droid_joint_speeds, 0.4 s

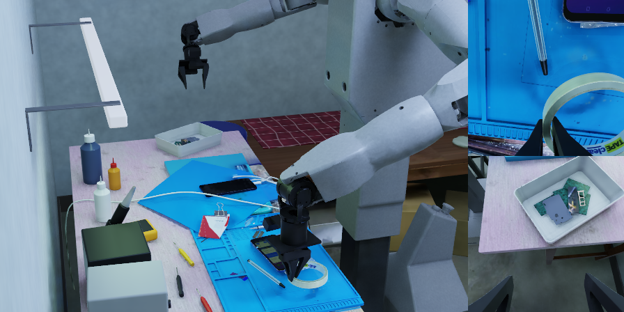R joints 8 -73 6 76 -27 17 81, 452 -553 161, 5 69 -73, 100 -6 0, 63. L joints 34 77 -64 -87 0 18 59, 451 569 58, 0 0 -100, -98 -21 0, 9. Camera 885 1792 888, -22 -89 -39, -97 24 0

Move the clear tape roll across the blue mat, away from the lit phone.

[0.00, 0.00, 0.00, 0.00, 0.00, 0.00, 0.00, 0.29, 0.28, -0.43, 0.02, 0.58, -0.24, -0.17, 0.27, 1.00]
